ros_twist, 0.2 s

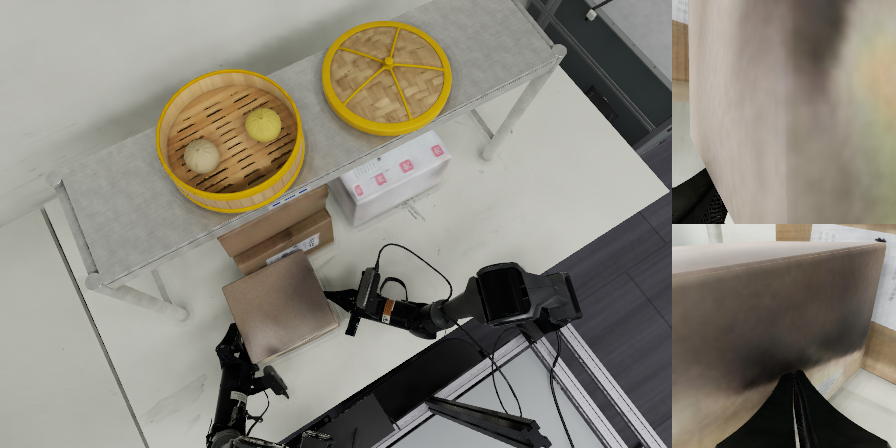R 265 108 57, 73 66 -20, 68 -73 4, 0. L 284 317 67, 78 -44 -45, -50 -1 -86, 62. Camera 114 180 1099, 26 -16 -95, -52 -86 0

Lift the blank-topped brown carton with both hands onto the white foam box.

right_twist: {linear: {x: 0.008, y: -0.024, z: 0.032}, angular: {x: -0.02, y: 0.03, z: -0.01}}
right_gripper: {position: 0.000}
left_twist: {linear: {x: 0.001, y: 0.000, z: 0.061}, angular: {x: 0.00, y: -0.09, z: 0.03}}
left_gripper: {position: 0.063}
